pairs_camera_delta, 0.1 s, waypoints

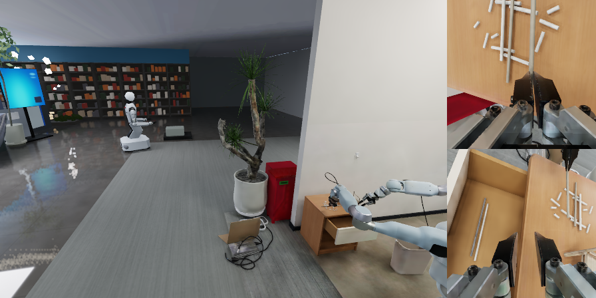R 1123 469 1766, -71 61 35, -27 -69 67, 19. L 921 494 1845, 12 59 80, 16 78 -60, 3. Camera 1481, 0 -95 -32

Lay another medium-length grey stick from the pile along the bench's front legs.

R: position x=-9 y=-5 z=+10 rotation rx=-0.9 ry=+0.5 rz=-0.1 grip=-1 | L: position x=+11 y=+1 z=-11 rotation rx=+1.6 ry=-0.5 rz=+0.2 grip=-3
